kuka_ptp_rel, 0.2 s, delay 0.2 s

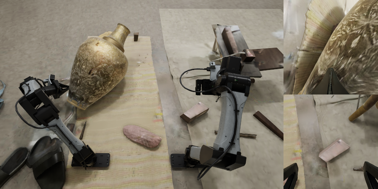R joints -13 76 97 -84 -6 -11, 271 -312 309, 47 -1 -88, -2 -100 0, 98. L joints 42 129 101 -64 57 9, 409 451 101, 56 -63 -54, 27 -48 83, 0. Camera -139 -10 950, 51 1 -86, 1 -100 0

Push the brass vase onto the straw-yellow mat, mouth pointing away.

R: GRIP(98.2)
L: PTP_REL {A1 -0.11, A2 -4.96, A3 -5.36, A4 0.88, A5 -0.38, A6 0.23}
